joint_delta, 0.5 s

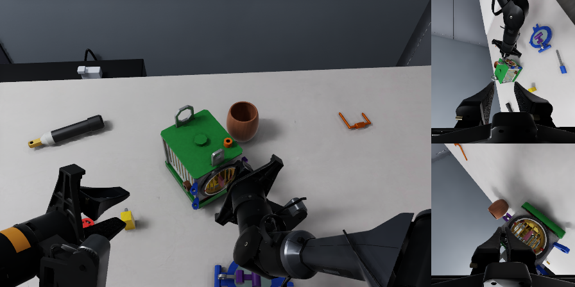R joints 60 110 -49 76 -49 93, 369 -64 105, 91 -3 -42, -31 63 -71, 7. L joints -34 51 -43 -27 38 111, 217 134 268, 60 -59 -54, -51 24 -83, 40. Camera -8 16 719, 59 -4 -81, -6 -100 0

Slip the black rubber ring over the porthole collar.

R487495486507527469493 L500500500500500500501
